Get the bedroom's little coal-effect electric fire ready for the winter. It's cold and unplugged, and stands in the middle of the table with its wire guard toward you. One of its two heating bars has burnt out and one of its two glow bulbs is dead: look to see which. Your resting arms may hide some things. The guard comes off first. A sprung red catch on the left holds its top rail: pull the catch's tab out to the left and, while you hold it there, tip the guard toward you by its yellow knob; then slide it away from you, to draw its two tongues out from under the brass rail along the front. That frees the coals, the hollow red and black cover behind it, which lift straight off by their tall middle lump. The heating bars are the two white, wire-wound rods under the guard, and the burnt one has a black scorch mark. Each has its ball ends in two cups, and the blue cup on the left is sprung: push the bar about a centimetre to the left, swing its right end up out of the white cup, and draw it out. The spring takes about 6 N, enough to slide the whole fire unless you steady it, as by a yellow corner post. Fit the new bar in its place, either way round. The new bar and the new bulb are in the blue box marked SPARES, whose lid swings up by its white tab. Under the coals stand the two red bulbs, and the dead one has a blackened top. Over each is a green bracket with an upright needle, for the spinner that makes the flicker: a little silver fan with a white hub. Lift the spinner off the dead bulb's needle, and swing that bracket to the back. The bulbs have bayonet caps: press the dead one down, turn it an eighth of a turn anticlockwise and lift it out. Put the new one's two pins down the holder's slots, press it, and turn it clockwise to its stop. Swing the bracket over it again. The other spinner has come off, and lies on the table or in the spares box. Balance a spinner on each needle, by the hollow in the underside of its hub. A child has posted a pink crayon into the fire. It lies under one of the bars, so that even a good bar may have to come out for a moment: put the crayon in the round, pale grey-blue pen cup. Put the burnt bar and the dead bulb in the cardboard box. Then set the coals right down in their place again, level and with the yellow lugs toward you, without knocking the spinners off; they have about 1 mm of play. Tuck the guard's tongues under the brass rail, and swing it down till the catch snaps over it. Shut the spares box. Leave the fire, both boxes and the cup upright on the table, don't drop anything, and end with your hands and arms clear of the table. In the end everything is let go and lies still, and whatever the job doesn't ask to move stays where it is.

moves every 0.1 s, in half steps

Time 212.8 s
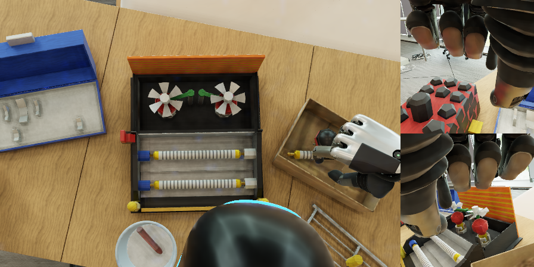C581 R553670269454587485567524430019e577657220 L423678269499596529442476578032e422619213

L408500493477442489500
L408500493477442489500
L420506490481452493500
L433512487484462497500
L454522484489478499500
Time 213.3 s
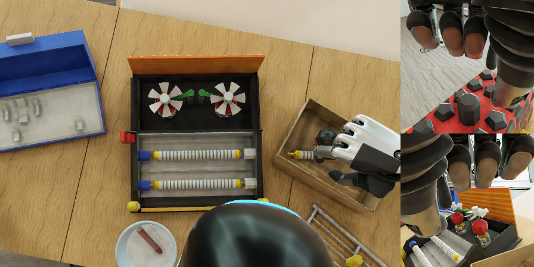C581 R553670269453587486567524430019e577657219 L408680269500599515417492555032e422621217

L469530485495488502500
L484524488
L488512492
L491498496499502506500
L494498499
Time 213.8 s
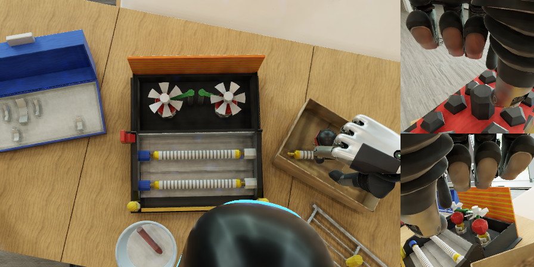C581 R553670269453587485567524430019e577657219 L405683267500599513414494551032e422623217

L494498499
L494498499
L494498499
L494496499
L494498499
L494498499
L494496499
L493498497
L494496499
L490506497500502504500
L487514494499504506500
L486520493498504508500
L486522491498504508500
L485524490498502508500
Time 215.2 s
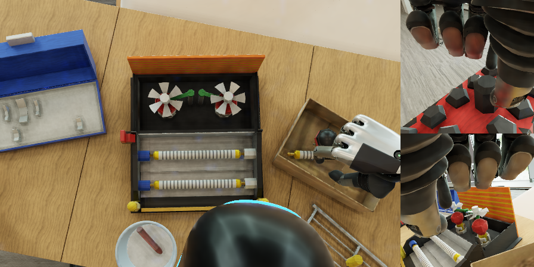C581 R553670269453587485567524430019e577657219 L405687266499599512415493552032e422625217

L485522490500504509500
L486514491499502506500
L489506495499502506500
L492500498500502504465
L495498497500502504465
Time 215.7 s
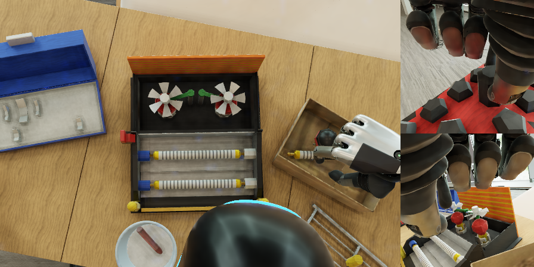C581 R553670269453587485567524430019e577657219 L404689266498599513415491552023e423626217

L495498497498502504481
L495498497498502504481
L495498497498504504481
L495486497
L495472497
L496446500
L496428505
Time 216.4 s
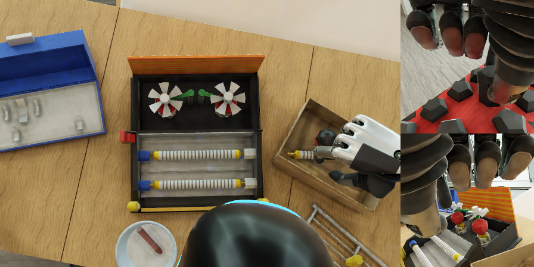C581 R553670269453587485567524430019e577657219 L403685265498599511416492553023e422623216

L497444505
L498470508
L497490505
L493494501
L493494501
L493494501
L493494501
L493494501
L493494501
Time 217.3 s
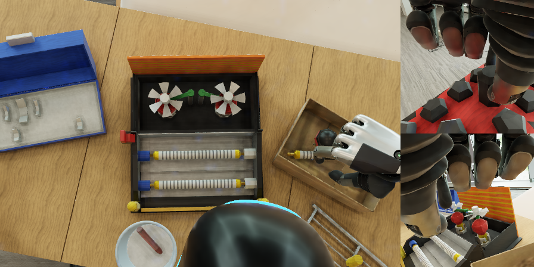C581 R553670269453587485567524430019e577657219 L404680266498599512416492553023e422619216

L493494501
L494496499
L496496500
L497498501
L497498501
hold
L497498501
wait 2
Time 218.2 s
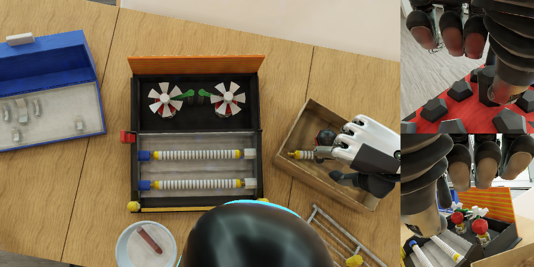C581 R553670269453587485567524430019e577657219 L403679266497599512416491554023e422618215

hold
hold
hold
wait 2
L521490508501520494490
L541480516501540485490
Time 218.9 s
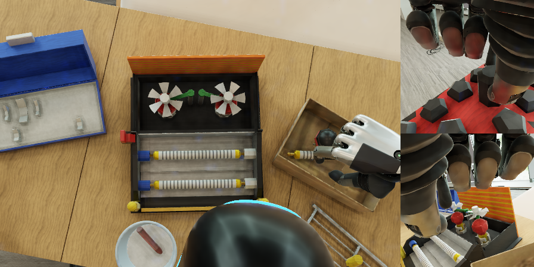C581 R553670269453587485567524430019e577657219 L403679265498599511419492558023e422616215

L560470527503556479490
L572468539508560475490
L576466541508562475490
L572466539506562474490
L571466537505562476490
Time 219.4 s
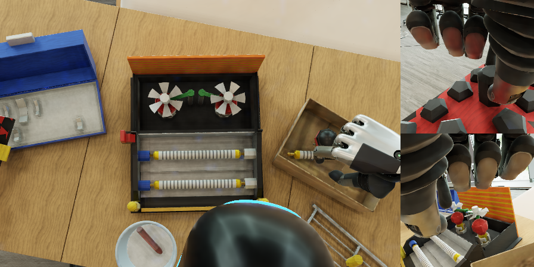C581 R553670269453587485567524430019e577657219 L417672270519598508450502587023e424605212

L564466533505560476490
L564466529505560476490
L561466525502560477490
L560466523502560477490
L559466524502558477490
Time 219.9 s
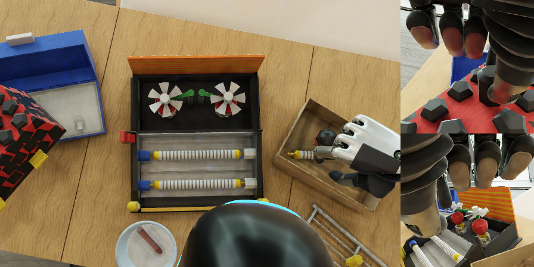C581 R553670269453587485567524430019e577657219 L430666275535593497495505600023e424604214

L562466523502556477490
L562470519501554480490
L567474517502550483490
L570474521503548484490
L580476523505544489490
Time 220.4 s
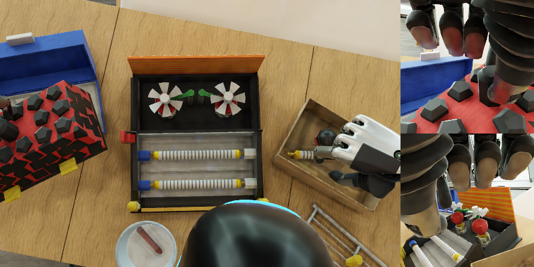C581 R553670269453587485567524430019e577657219 L445660281540590483537501593023e423607224

L588478525507540495490
L605484526513532504490
L620488532519528511490
L635492539524520518490
L642494542526516524490
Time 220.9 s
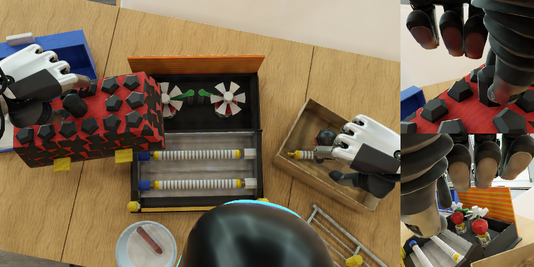C581 R553670269453587485567524430019e577657219 L471656289528595487561493579023e427606236

L635506534524510527490
L625520527519506529490
L603530517508502524490
L588524516505498518490
L574518513499496511490
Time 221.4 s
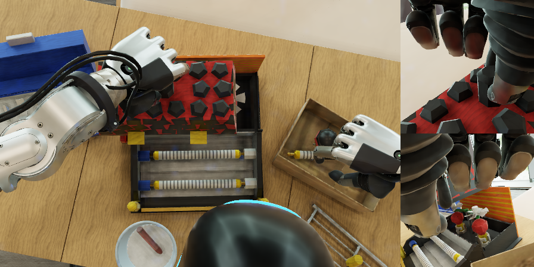C581 R553670269453587485567524430019e577657219 L499658294515599497568492573023e435621253

L576512513499496506490
L556516514
L536522513
L514528513
L512526512
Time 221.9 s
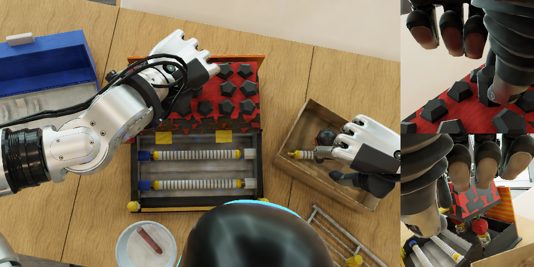C581 R553670269453587485567524430019e577657219 L507664295511599495567496575023e443627260

L511512510506502496490
L512500503504504497490
L514488503504504497490
L515486501504504497490
L515486501504504497490
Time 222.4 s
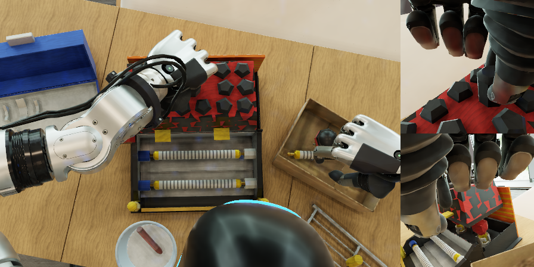C581 R553670269453587485567524430019e577657219 L507667297511599496566495575023e444629260

L515484501504504495490
L515484501503504495490
L515484501503504495490
L515484501
L514484503
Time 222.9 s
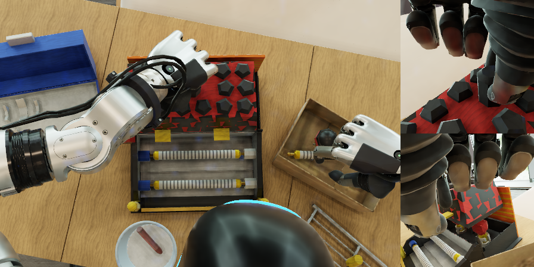C581 R553670269453587485567524430019e577657219 L507667296511599497566495575023e444629260

L514484503
L513486502
L512486499
L512486499
L510490498
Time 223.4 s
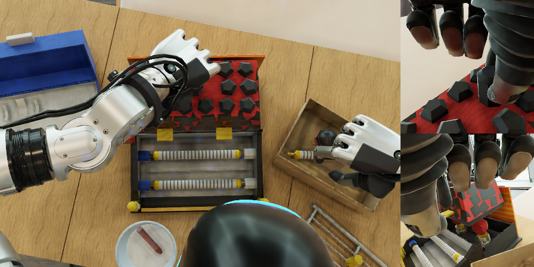C581 R553670269453587485567524430019e577657219 L508666297512599497567494574023e444629260

L507492499
L507492499
L507492499
L507492499
L507492499
L507492499
L506494501
L504496500
hold
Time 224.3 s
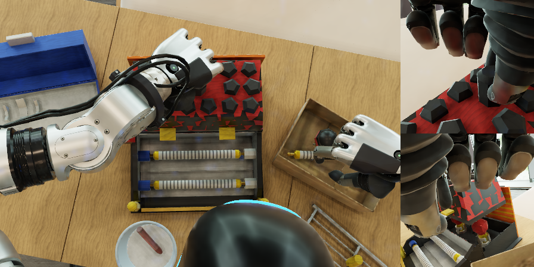C581 R553670269453587485567524430019e577657219 L509665296513599497567493574023e444629260

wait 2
L501504503
L500508504502500501490
L499512506
L497516507
L497518507503500504490
L497518507
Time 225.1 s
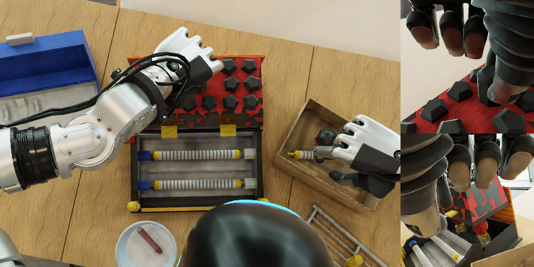C581 R553670269453587485567524430019e577657219 L509667298513599498567493574023e445630260

L497520505
L497522505503500504490
L496524503
L496526503
L495528502
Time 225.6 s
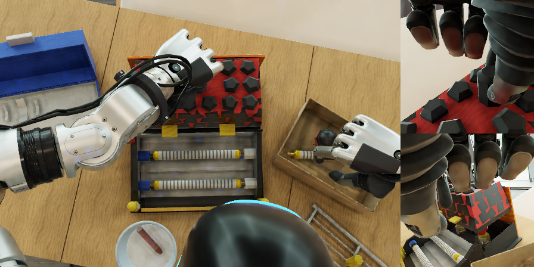C581 R553670269453587485567524430019e577657219 L509671298513599499567492574023e446631260

L496530500
L496532500
L496532498
L496522498
L495514497
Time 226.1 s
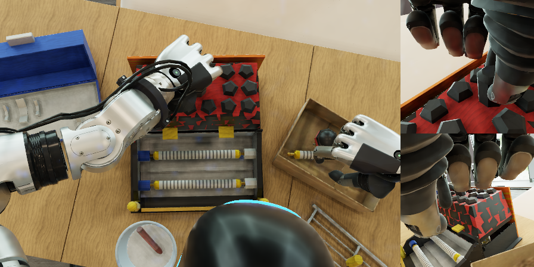C581 R553670269453587485567524430019e577657219 L509676298513599499567492574023e446634260

L496508500
L496506498
L496506498
L496506498
L496506498
L496506498
L496506498
L496506498
